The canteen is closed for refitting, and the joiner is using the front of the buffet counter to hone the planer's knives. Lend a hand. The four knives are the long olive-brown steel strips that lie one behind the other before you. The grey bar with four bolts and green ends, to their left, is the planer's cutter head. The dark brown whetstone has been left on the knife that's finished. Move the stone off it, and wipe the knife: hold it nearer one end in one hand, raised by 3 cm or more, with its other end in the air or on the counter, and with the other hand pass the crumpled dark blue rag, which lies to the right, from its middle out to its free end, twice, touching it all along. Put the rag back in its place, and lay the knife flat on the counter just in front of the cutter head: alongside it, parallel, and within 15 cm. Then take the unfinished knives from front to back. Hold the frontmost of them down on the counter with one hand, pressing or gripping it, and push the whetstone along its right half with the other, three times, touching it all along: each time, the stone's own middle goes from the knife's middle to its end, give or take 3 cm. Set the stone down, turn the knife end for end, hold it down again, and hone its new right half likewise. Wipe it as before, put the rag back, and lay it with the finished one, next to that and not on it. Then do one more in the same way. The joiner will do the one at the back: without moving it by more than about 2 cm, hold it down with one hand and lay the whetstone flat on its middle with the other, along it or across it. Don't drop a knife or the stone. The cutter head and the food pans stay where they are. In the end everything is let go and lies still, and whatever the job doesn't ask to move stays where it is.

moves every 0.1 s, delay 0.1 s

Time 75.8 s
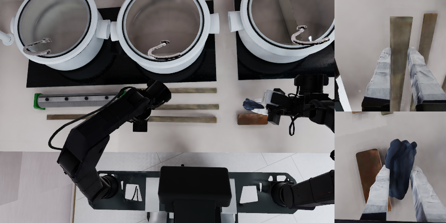C579 R546697283427567513520502598026 L454696276477597501501500600021

R427502471502481510490
R426504478502487511490
R425506485500492511490
R423501489500494506490
R421495492500496501490
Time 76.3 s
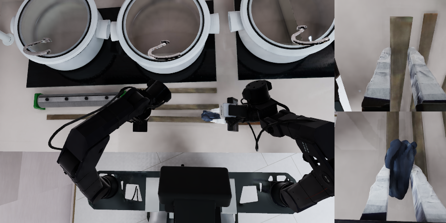C579 R510698276416554501503503600026 L454696276477597501501500600021

R425491495502497501490
R431491497503498502490
R452502497
R468509497
R485513499
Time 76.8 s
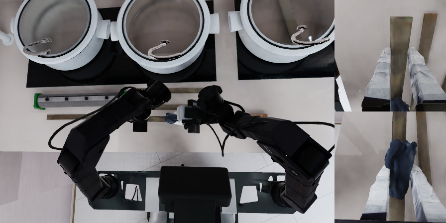C579 R484696275415553501501500600026 L454696276477597500501500600021

R492513498
R507515497
R519516496498499498490
R540521495497499497490
R555524498497501496490
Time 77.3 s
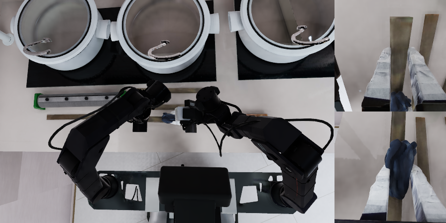C579 R485697275413549500498497600026 L454696276477597500501500600021

R563526499496502495490
R565526498496502495490
R565526498496503495490
R564526497495503496490
R557523496495503491490
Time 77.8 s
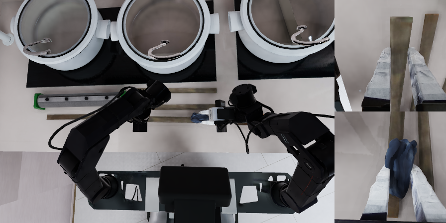C579 R513704276413549500497495600026 L454696276477597500501500600021

R552521496495503486490
R540518496495503485490
R532515498495504486490
R512503497496503495490
R496491497496502503490
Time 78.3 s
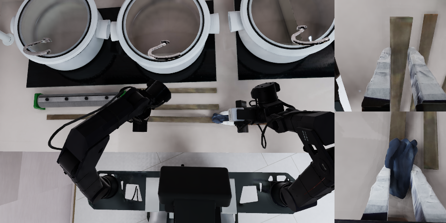C579 R528707276421561501500498600025 L454695276477597500501500600021

R466480496498500508490
R442474497500499509490
R425476494502497506490
R420480496502497503490
R425487496502497501490
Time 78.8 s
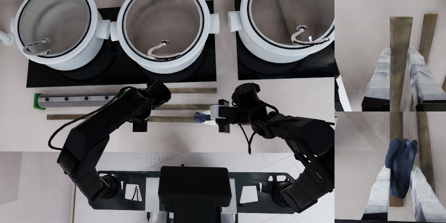C579 R502697275416554501503502600025 L454695276477597500501500600021

R432493497502497501490
R452502497
R468509497
R485513498
R492513498
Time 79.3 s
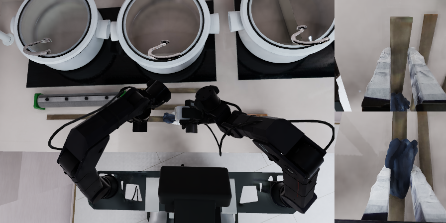C579 R481696276414552501500499600025 L454695276477597500501500600021

R507515497
R519516496498500497490
R540520495497500496490
R555523498497501496490
R563526499496502496490
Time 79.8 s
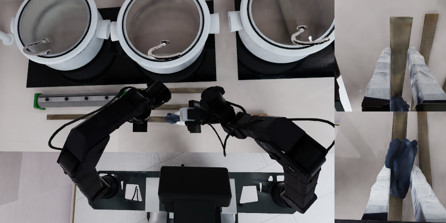C579 R491699276413550500498497600025 L454696276477597500501500600021

R564526498496502496490
R564526498496503496490
R564526498496503496490
R558524496495503491490
R552521496494503486490
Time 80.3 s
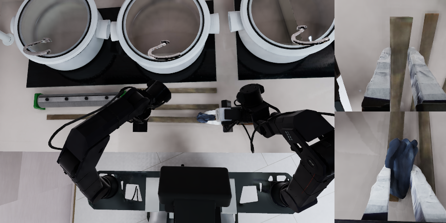C579 R518705276414551501498495600025 L454696276477597500501500600021

R540518495494503484490
R532516497495504486490
R521514497496503490490
R514513497495503493490
R509513496496502495490
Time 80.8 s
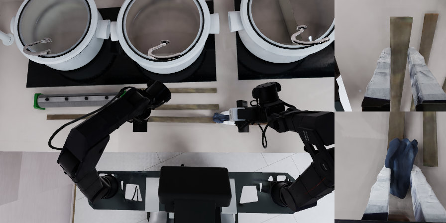C579 R528707276421561501499496600024 L454696276477597500501500600021

R508512496496502495490
R508512496496502495490
R508512496497502495490
R508512496497501495490
R508512496497501496490
R508512496496502496490
R508512496496502496490
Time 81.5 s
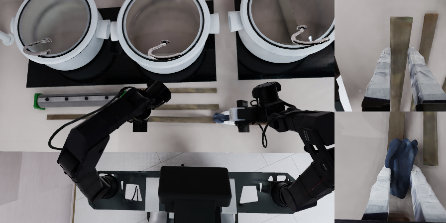C579 R528707276421561501499496600024 L454696276477597500501500600021

R508512496496502496490
R508512496496502496490
R508512496496502496490
R508502496496502496490
R508492496496502496490
R517476500497504496490 L495506500500500493490
R523461508500506497490 L490511500500500485490
R544472519502511497490 L461510497500498487490
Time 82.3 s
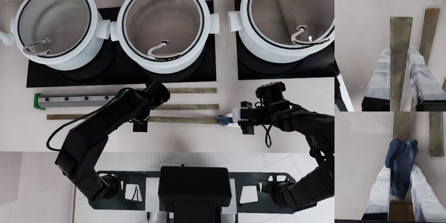C579 R534700275425566501503503600024 L455698276487599500504501600021

R561491523501515496490 L438506496501497491490
R571503524498519496490 L426503494501495495490
R570504522498519497490 L424502494502495498490
R569504523499519498490 L423502494501495499490
R569505523499518498490 L423502494501494499490
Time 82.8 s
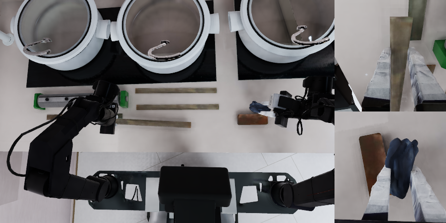C579 R565698285432570521530500595024 L423701274496600499507501600021

R549518516499513499490 L423503493501493499490
R528529509500508500490 L423504492500493499490
R509527501 L423506491499494498490
R503519497 L423507492499494498490
R501508498499500500540 L423508492499493498490
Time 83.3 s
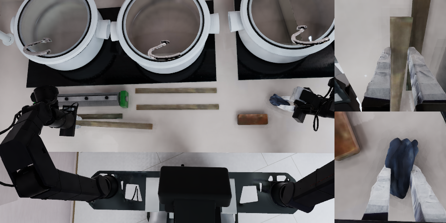C579 R579707290436571529541500591024 L386702273497600502505498600021

R501504498499500500540 L425509491498494498490
R501502498499500500533 L443517493498495498490
R501502498499500500513 L461525496498496497490
R501491499 L484523497498498497490
R501481499 L496517498499499498490
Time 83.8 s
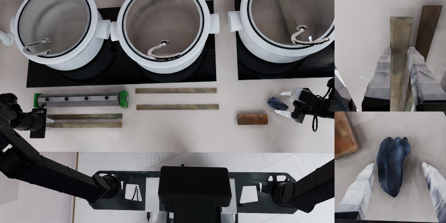C579 R578707289435571528541502591063 L362708272498600501500499600021

R502473501 L501509498499500498514
R502472502 L502505498499500498509
R502483502 L502503498499500499506
R502493502 L502502498
L501502498
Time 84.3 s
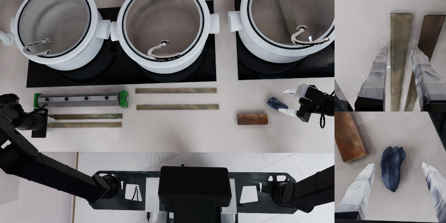C579 R578697290435571529541501591063 L362709272498600501500499600030

L501502498
L501502499
hold
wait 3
R495501496500497500500 L500491500
R489502492500494500500 L500481500
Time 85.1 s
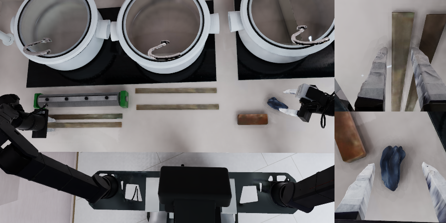C579 R579697290435571528540500592063 L363710271500600499500501600030

R474505482499487499500 L518474502
R461507473499479499500 L537471504
R454507468498476501500 L559479505
R455507468498477501500 L569488506502503501500
R467505475499483501500 L575494506502504500500
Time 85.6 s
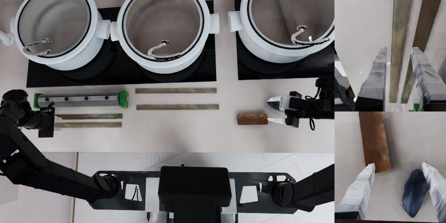C579 R563700279430571508511500599063 L381702272501600499497502600030

R477503482499488501500 L575495506502504501500
R489502490499494501500 L575495506502505501504
R494501494 L575495505502505500500
R497501496 L575496505501506500500
R497501497 L576497505501506500500
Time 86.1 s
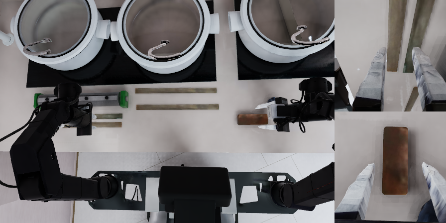C579 R558700276429571501502500600063 L416701273500600499495501600032

R497501497 L576499509501506500500
R497501497 L575501514501506499500
R498500498 L565507527500506499505
L555512538499505500505
L536514535498503501500
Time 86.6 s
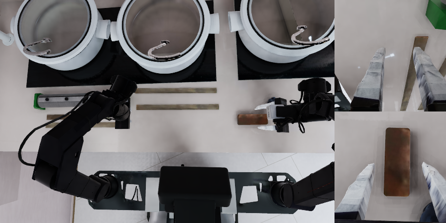C579 R558700275429570501501500600063 L446700281501600502500498600035

L521514526498502501500
L509509512
L504504504
L501501500
hold
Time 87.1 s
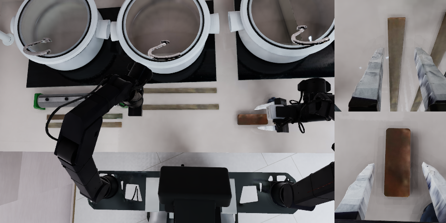C579 R558700275429570500501500600063 L453704290500600500502500600037

hold
R497504500500500500494 L504503500
R495508500500500500494 L507508499
R492513499500500500493 L509515498
R490517498 L509521497
R493516498 L505518498
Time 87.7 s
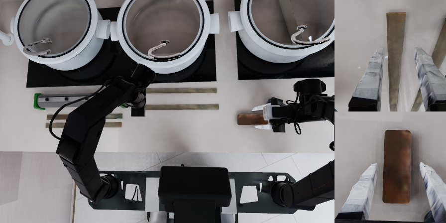C579 R555704275429570501501500600055 L456708290501600502502498600037

R498514498 L502514498
R500508499499500500460 L500507499500499501463
R500504499499500500460 L500504499500499501463
R500501500500500500460 L501502499499500500477
R500501500500500500463 L500502499499500500480
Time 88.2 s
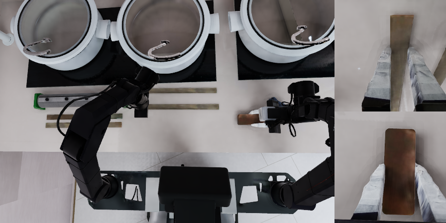C579 R554707275429570500500500600037 L457711290500600501501499600021

R500501499500500500463 L500502500500500500480
R500501499500500500463 L500502500500500500480
R498492501 L500500499
R497484501
R474483512
R453485525502501500490
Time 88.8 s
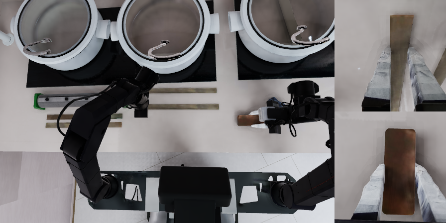C579 R551705275430571499503505600037 L457711290500600501501499600021

R441489529504498501490
R441491529504498501490
R455493523503499501490
R469493516503499501490
R486495510
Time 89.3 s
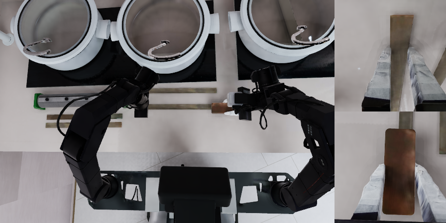C579 R528703286430572499502503600037 L457711290500600501501499600021

R494495506
R499496504
R499496503
R499496503
R499496503
R499496503
R499497502
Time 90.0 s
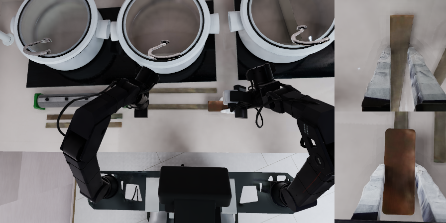C579 R527702287430572500502502600037 L457711290500600501501499600021

R500498501
hold
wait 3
R487501500
R475501499
R452503498
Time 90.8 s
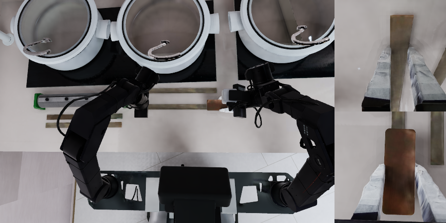C579 R523702288430571501503501600037 L457711290500600501501499600021

R437504497
R422507497501497501490
R415511497501497501490
R434514499
R455517499
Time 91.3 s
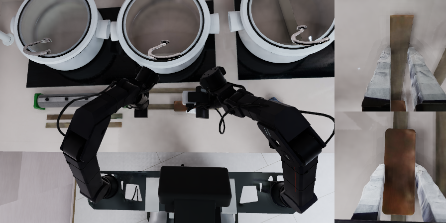C579 R488706287430571499500501600038 L457711290500600501501499600021

R482513501
R495511502
R513511498
R526510498
R546510499498501497490
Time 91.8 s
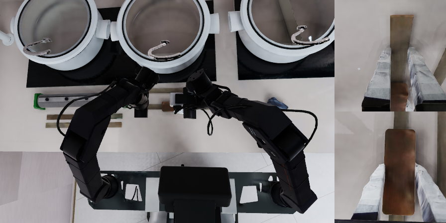C579 R486707287427568500499498600038 L456711290500600501501499600021

R561511502498502496490
R568510502498503496490
R568509500497503497490
R564509499497503497490
R559509499497503496490
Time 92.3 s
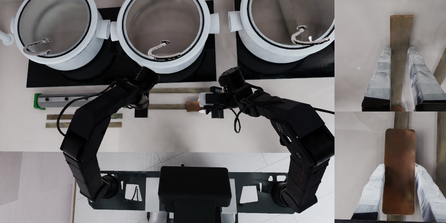C579 R510707288427568500498497600038 L457711290501600501501499600021

R545508498497503496490
R535508498497503497490
R509499497497502498490
R491492498497502498490
R459490497
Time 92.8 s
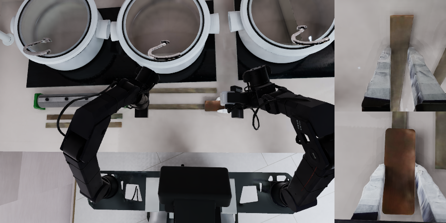C579 R524706288429571501502501600038 L457711290501600501502499600021

R432488498
R416496498502497501490
R414505498
R435514498
R456517498
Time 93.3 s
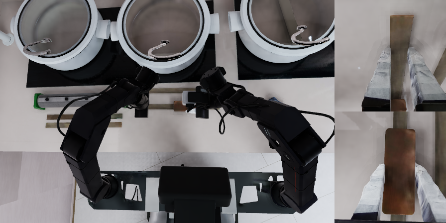C579 R492705287430571500502501600037 L457711290501600501502499600021

R481514501
R495512501
R513512499
R526511499
R546511499498501497490
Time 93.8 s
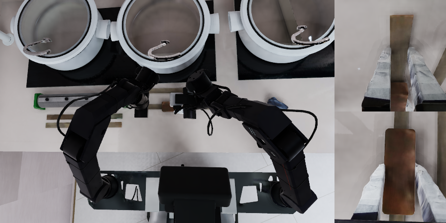C579 R485707288427568500499498600038 L457711290500600502502498600021

R562511501497503496490
R569511501497503496490
R569510500497503496490
R563509499497503496490
R559509498497503496490
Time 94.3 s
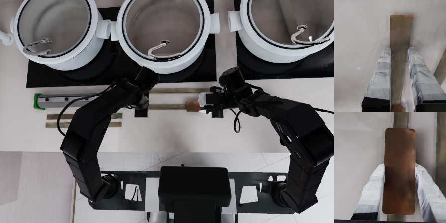C579 R513707288427569501499497600038 L457711290501600501502499600021

R545508498497503497490
R535508498497503497490
R510500497497502497490
R491492497497502498490
R459491497
